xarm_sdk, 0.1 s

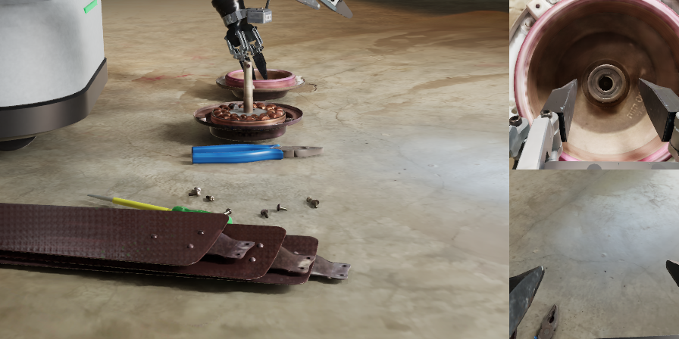R 420 -320 243, 78 24 -58, 29 -96 -1, 101. L 359 270 41, 37 -21 -91, -50 -87 0, 53. Camera 228 -1454 363, 7 95 -29, 100 -7 0
right.set_servo_cartesian([420.3, -320.1, 242.7, -178.9, -54.7, 15.7])
right.set_gripper_position(850)
left.set_servo_cartesian([358.8, 269.7, 41.2, -179.8, -24.8, -29.8])
left.set_gripper_position(445)

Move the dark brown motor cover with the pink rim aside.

left.set_servo_cartesian([358.8, 268.2, 33.5, -179.7, -24.8, -29.9])
left.set_gripper_position(441)
